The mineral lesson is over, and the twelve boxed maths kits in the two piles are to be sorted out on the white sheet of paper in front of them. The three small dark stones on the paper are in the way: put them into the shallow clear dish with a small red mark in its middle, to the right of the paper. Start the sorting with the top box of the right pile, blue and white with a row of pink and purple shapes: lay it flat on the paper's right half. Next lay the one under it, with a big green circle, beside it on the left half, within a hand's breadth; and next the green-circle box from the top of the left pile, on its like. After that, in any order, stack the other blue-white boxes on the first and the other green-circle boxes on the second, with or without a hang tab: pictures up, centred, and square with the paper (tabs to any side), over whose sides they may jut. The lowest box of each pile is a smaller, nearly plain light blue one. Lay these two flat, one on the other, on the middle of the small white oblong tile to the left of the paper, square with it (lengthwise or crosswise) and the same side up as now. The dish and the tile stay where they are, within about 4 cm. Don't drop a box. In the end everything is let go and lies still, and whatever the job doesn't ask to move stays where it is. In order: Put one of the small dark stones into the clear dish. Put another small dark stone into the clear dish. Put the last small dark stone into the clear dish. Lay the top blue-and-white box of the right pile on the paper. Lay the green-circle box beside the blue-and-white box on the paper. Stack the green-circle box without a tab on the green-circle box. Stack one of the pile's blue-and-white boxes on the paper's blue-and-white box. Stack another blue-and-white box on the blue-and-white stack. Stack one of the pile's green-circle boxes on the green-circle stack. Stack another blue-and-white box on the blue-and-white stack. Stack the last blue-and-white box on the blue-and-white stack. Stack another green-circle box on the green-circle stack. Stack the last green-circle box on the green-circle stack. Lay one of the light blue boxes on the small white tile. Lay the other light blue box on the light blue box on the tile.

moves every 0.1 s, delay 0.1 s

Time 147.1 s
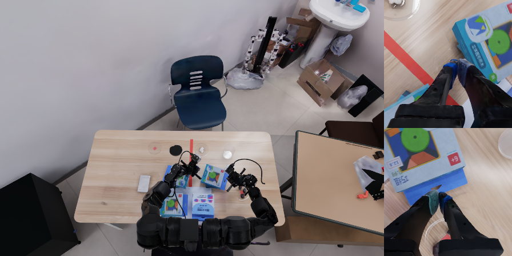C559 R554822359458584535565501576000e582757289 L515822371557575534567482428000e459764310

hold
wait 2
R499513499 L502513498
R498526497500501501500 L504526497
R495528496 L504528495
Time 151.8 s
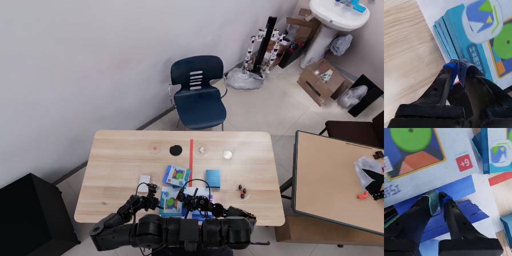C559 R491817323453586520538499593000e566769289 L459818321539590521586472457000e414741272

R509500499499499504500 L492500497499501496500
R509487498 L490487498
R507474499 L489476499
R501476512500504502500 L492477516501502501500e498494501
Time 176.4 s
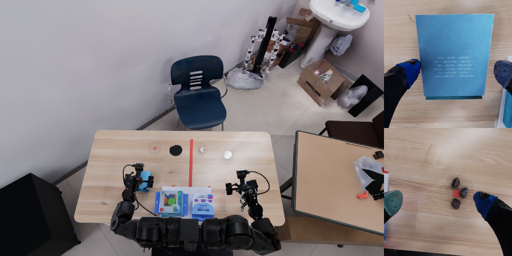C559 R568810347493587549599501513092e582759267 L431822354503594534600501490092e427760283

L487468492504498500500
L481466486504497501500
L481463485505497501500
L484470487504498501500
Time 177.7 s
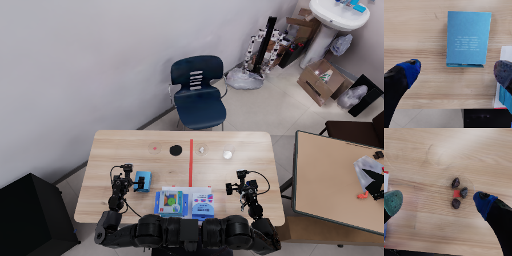C559 R568810347493587549599501513092e582759267 L423803347502591542600501495092e418750272

hold
hold
hold
hold
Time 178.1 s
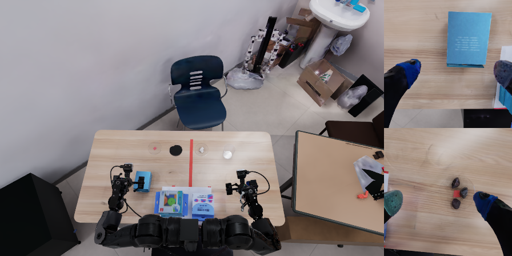C559 R568810347493587549599501513092e582759267 L423803347501591542600501495092e418750272

hold
hold
hold
hold
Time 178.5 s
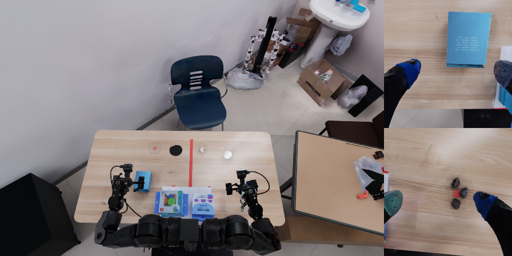C559 R568810347493587549599501513092e582759267 L423803347501591542600501495092e418750272

hold
hold
hold
hold
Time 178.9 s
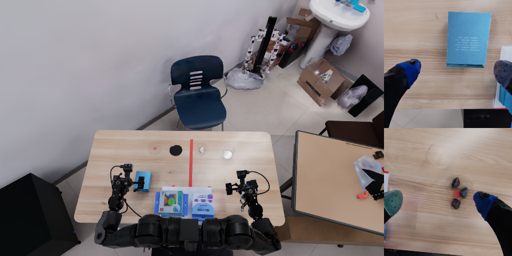C559 R568810347493587549599501513092e582759267 L423803347501591542600501495092e418750272

done
